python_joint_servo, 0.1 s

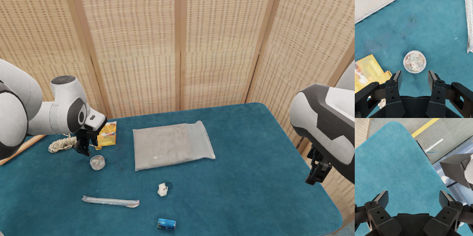R joints -17 -41 -9 -153 -8 112 52, 290 -402 300, -3 -1 -100, -89 45 2, 85. L joints 18 11 -12 -133 4 144 66, 520 301 115, 0 0 -100, -95 31 0, 45. Camera -53 -23 832, 72 -2 -70, -2 -100 1
right.servo_j([-0.289, -0.708, -0.159, -2.675, -0.139, 1.946, 0.901])
right.gripper.move(0.085)
left.servo_j([0.310, 0.199, -0.212, -2.322, 0.074, 2.519, 1.147])
left.gripper.move(0.045)

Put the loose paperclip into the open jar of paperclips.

left.servo_j([0.312, 0.190, -0.214, -2.318, 0.064, 2.493, 1.151])
